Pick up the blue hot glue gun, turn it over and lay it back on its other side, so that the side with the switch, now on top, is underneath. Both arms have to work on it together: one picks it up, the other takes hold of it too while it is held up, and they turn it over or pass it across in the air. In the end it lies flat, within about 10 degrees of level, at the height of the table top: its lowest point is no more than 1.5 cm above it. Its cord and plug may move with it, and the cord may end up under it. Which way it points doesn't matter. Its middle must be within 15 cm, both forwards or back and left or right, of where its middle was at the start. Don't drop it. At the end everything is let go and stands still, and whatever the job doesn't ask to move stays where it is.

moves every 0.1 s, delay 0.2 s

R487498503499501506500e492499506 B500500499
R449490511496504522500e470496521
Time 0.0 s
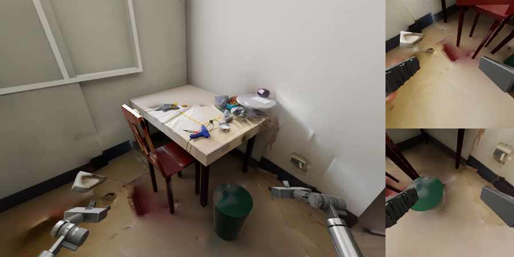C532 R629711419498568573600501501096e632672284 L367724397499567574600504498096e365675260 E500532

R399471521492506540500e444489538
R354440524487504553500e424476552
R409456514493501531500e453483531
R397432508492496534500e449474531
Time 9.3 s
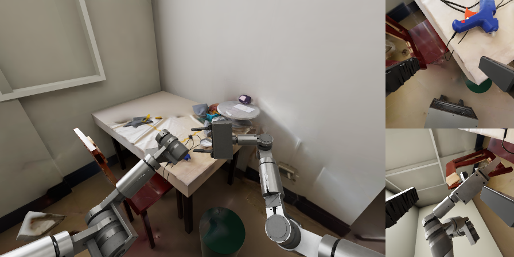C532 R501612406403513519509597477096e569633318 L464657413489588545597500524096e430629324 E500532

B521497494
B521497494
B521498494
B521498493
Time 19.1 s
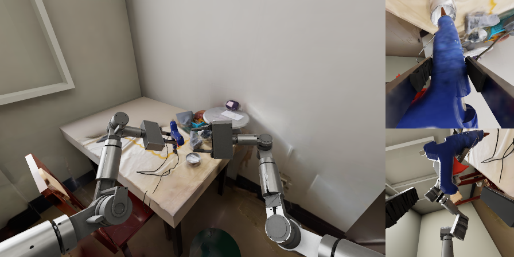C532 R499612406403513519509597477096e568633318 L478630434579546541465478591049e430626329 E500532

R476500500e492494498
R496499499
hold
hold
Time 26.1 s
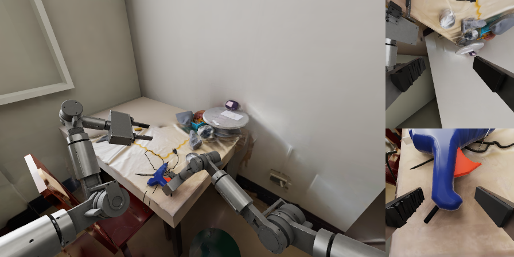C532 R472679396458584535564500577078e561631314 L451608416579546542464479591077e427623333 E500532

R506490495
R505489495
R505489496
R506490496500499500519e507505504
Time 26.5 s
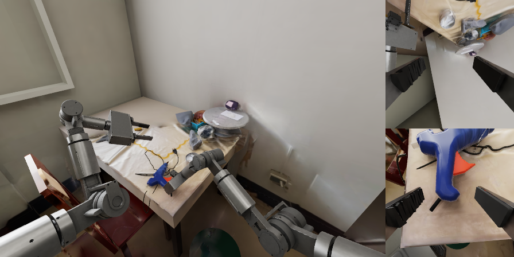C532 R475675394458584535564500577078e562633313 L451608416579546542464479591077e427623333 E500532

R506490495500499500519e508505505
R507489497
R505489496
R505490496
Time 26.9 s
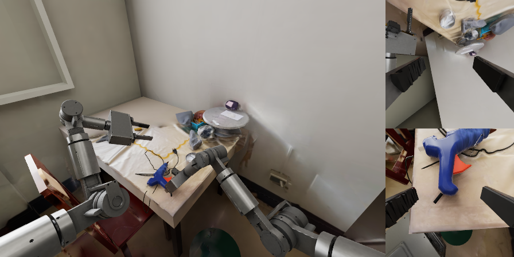C532 R477670392458584534563500577096e563635313 L451608416579546542464479591077e427623333 E500532

R506490496
R506489496
R503494498e506502505
Re506501505
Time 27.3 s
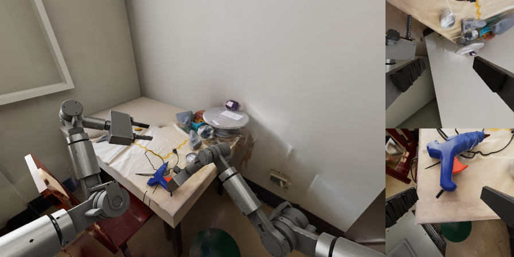C532 R480665390458584534563500577096e564635313 L451608416579546542464479591077e427623333 E500532

hold
hold
hold
hold
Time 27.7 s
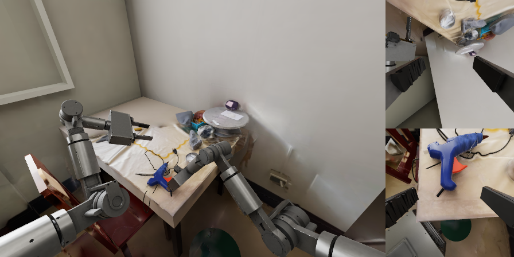C532 R480664390458584534563500577096e565636314 L451608416579546542464479591077e427623333 E500532

hold
hold
hold
hold
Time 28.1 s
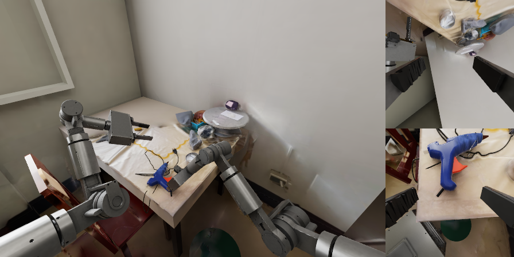C532 R480664390458584534563500577096e565636314 L451608416579546542464479591077e427623333 E500532

hold
hold
hold
hold
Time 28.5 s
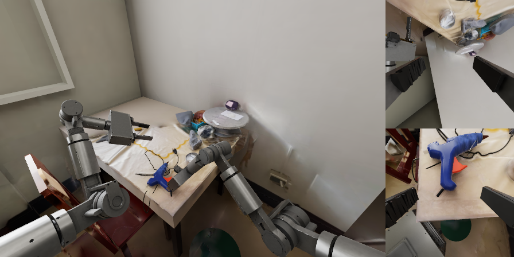C532 R480664390458584534563500577096e565636314 L451608416579546542464479591077e427623333 E500532

hold
hold
hold
hold
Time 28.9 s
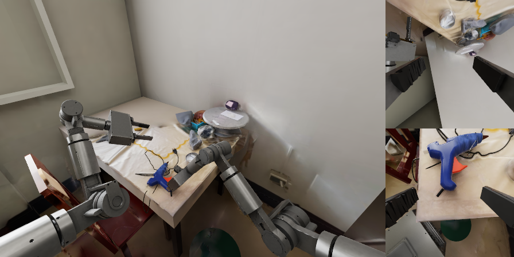C532 R480664390458584534563500577096e565636314 L451608416579546542464479591077e427623333 E500532

done
